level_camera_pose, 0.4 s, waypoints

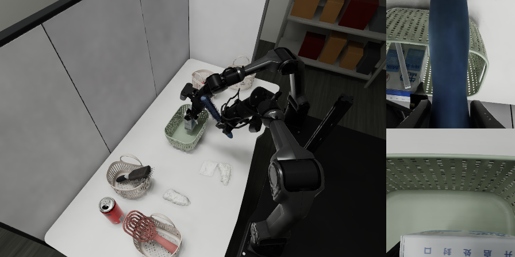R -12 763 683, -47 86 19, 39 1 92, 63. L 103 655 534, -46 84 28, -38 10 -92, 23. Camera 897, 0 79 61, 100 0 0
R497691421453586519539501592063 L526664384454584528462510408023

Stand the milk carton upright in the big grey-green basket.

R497698422454587520540500592052 L526664384454584528462510408000
